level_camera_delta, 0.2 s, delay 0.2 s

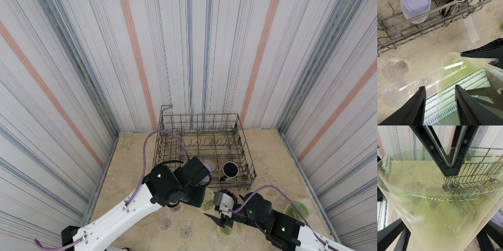R 59 660 230, -85 36 39, 34 -20 92, 72. L 6 614 246, 30 92 26, 90 -19 -38, 34. Camera 898, -2 72 70, 100 3 0

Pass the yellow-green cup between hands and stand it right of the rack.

R500500500500500500460 L480463487501502500501
